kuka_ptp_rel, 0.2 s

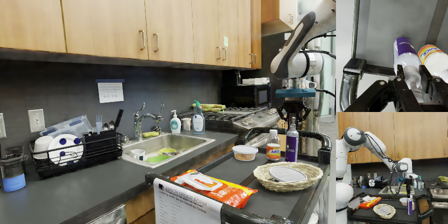R joints 4 5 -29 -125 4 131 32, 498 -222 171, 0 1 -100, 86 52 1, 27. Camera -110 636 377, 92 -39 -12, -39 -92 -6

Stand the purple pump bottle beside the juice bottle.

PTP_REL {A1 -0.21, A2 0.06, A3 0.23, A4 0.11, A5 -0.01, A6 -0.02, A7 0.04}
GRIP(0.1)
